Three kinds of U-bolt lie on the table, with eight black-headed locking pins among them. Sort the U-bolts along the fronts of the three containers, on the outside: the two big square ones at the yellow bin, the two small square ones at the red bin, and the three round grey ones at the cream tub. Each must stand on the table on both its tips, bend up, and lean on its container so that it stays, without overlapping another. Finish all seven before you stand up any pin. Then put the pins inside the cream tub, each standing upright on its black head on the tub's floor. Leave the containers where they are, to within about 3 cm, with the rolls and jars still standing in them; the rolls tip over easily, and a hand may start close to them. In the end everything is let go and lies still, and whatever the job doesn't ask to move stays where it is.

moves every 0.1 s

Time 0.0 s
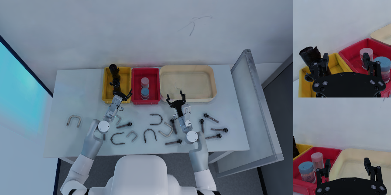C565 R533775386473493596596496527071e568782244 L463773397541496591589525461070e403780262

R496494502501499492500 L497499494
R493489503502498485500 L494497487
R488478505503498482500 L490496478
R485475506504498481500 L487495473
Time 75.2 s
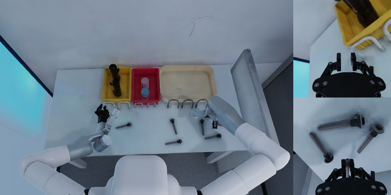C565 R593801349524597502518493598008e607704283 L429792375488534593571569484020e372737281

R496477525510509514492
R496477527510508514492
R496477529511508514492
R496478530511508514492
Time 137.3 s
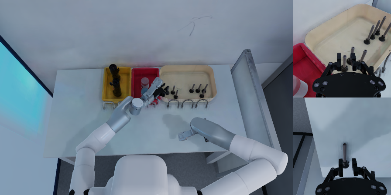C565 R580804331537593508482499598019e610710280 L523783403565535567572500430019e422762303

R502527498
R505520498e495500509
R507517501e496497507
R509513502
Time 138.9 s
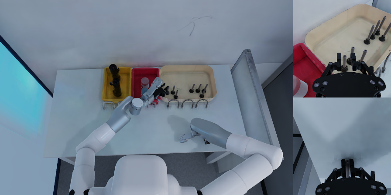C565 R583816331537593505485501599008e607711284 L523783403565535567572500430019e422762303

R500475501
R500466501
R499477503
R499492503
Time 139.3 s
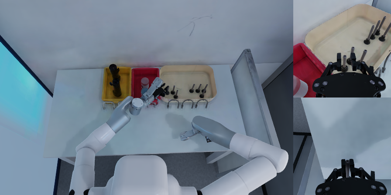C565 R583807331537593506485500599008e609707282 L523783403565535567572500430019e422762303

hold
hold
R498492505504504505492 L500496500500500500531
R495484510509508511492 L499493499500500500531
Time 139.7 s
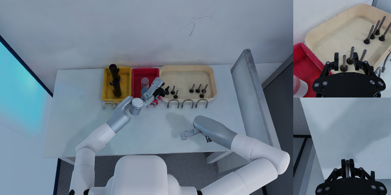C565 R583806332533594508488496599008e610707279 L523782402565536567572500430037e421762303

R494479517511510513492 L499491499501500500521
R493480518510510513492 L498490499501500500505
R493480522510510513492 L498491499
R493481524509510513492 L497492499
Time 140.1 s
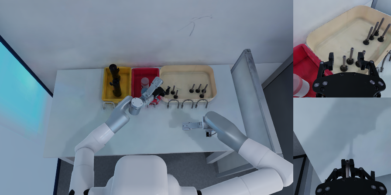C565 R579798340517597518505481598008e614708270 L522780402565536567572500430049e420761303

R494481527509510512492 L497493498
R494482527509510512492 L497494498
R494483528509510512492 L497496497
R494483528509510512492 L497497496
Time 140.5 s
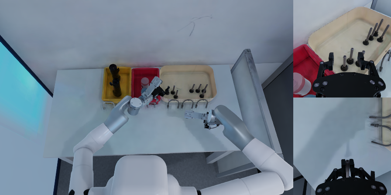C565 R576791351503596529522471593008e615709267 L520778401565535567572500431049e419761302

R495484529509510512492 L497498496
R495484529509509513492 L497497496
R496484529508509513492 L496498496
R497485529508510512492 L496498496
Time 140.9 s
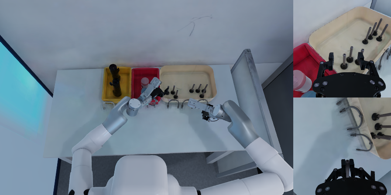C565 R574784363490591541540466585008e615710266 L519777399565535567572500430049e417762301

R497485529509510512492 L496499496
R496486528509509513492 L496499496
R498487528509509513492 L496499496
R500489527509510513492 L496499496
